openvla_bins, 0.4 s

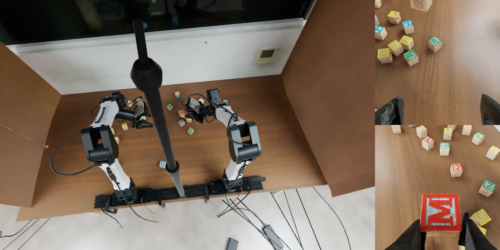R 0 -60 994, -81 11 57, 19 -87 45, 29. L -195 -23 960, 83 20 53, 13 84 -53, 60. Camera 1009, -3 -51 -86

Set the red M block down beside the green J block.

194 102 142 131 178 211 0 127 128 128 129 128 128 160
